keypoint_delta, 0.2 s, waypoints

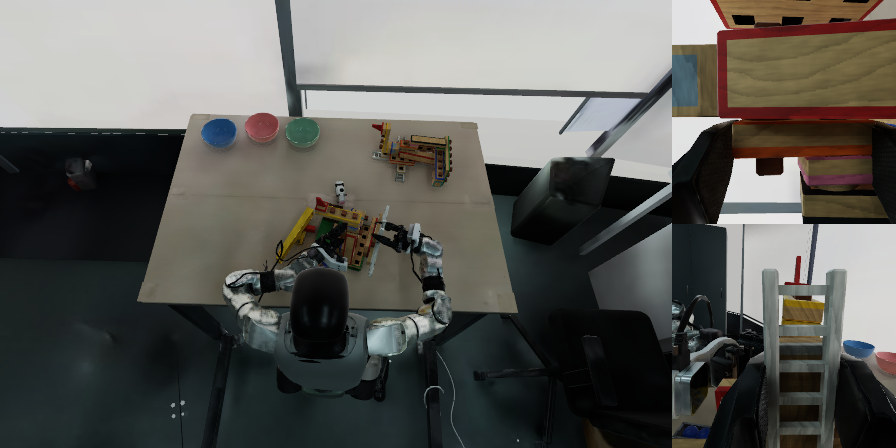R 133 918 483, -93 -27 24, 27 -8 96, 31. L 47 981 511, 72 0 70, 0 100 1, 64. Camera 1139, 2 88 48, 100 -2 0

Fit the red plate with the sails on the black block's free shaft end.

R498494500508496532491502472 L500500500500460500500541500
